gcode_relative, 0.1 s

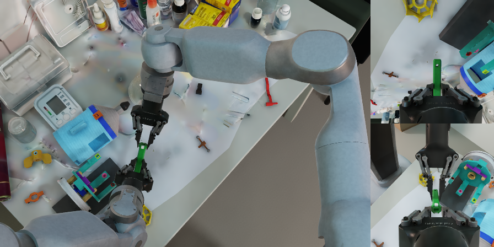R 480 -100 160, -27 47 -84, 73 67 14, 21. L 459 -71 131, 54 -44 -72, 73 67 13, 17. Camera 126 24 1280, 28 -21 -94, -59 -81 0

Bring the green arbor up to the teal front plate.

T1 G91 G1 X0.3 Y0.7 Z0.7 A0.2 B0.0 C0.0 S0.0
T2 G91 G1 X0.6 Y0.5 Z-0.1 A0.1 B0.0 C0.1 S0.0
